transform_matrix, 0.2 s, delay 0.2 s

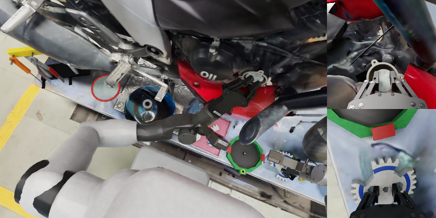R 327 -431 17, 18 0 -98, 98 -2 18, 25. L 396 -89 439, 51 -40 76, 1 -88 -47, 20. Camera 106 39 904, 28 12 -95, 38 -92 0
right matrix: 0.020 0.983 0.181 0.327 1.000 -0.019 -0.003 -0.431 0.001 0.181 -0.983 0.017; gripper: 0.025
left matrix: -0.858 0.008 0.514 0.396 -0.250 -0.881 -0.403 -0.089 0.449 -0.474 0.757 0.439; gripper: 0.020

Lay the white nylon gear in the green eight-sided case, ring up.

right matrix: 0.020 0.984 0.177 0.311 1.000 -0.020 -0.004 -0.431 0.000 0.177 -0.984 0.045; gripper: 0.000
